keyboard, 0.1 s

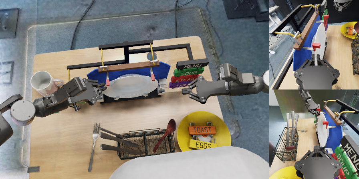R 164 691 260, -95 32 1, -1 -7 100, 0. L -106 704 282, 78 41 47, 41 23 -88, 7. Camera 912, 0 93 36, 100 0 0

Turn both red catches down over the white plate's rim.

R> a7 r2 w4 i2 e3 L> a3 r3 s2 i3 j2 x7
